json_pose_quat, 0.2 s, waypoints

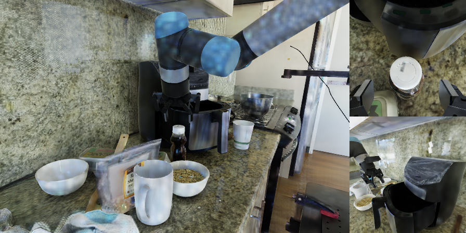R 563 -21 186, 20 -46 -87, -92 -40 0, 64. Camera 221 532 357, 52 -82 -25, -84 -54 2
{"arm": {"position": [0.563, -0.021, 0.186], "rotation": [0.142, 0.807, -0.531, 0.215], "gripper": 0.064}}

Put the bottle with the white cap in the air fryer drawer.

{"arm": {"position": [0.565, -0.025, 0.180], "rotation": [0.143, 0.806, -0.532, 0.216]}}
